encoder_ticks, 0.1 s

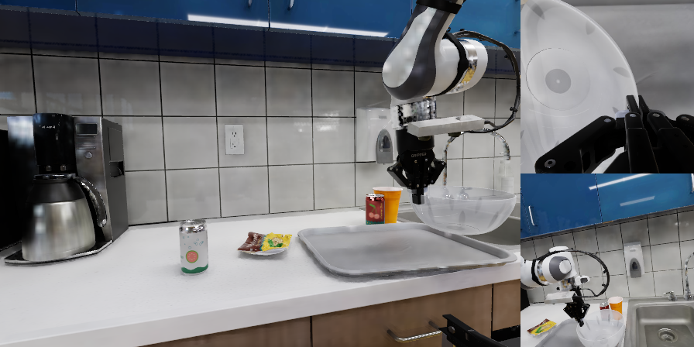R joints -8 -10 2 -152 -9 144 6, 419 -59 129, 2 -10 -99, 14 99 -10, 5. Camera -71 427 234, 97 -22 -6, -22 -97 -3
1962,1937,2066,318,1942,3687,2121,5

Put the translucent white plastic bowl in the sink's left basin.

1939,2006,2028,400,1958,3655,2034,0
